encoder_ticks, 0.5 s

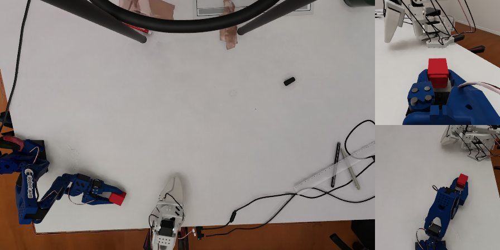R joints 30 35 60 -80 92, 229 -122 24, 83 -48 -27, -50 -87 -1, 29. Camera 448 295 758, 0 -26 -97, 100 -1 0
2387,2451,2730,1143,3096,29

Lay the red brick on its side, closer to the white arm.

2390,2462,2717,1131,3102,0
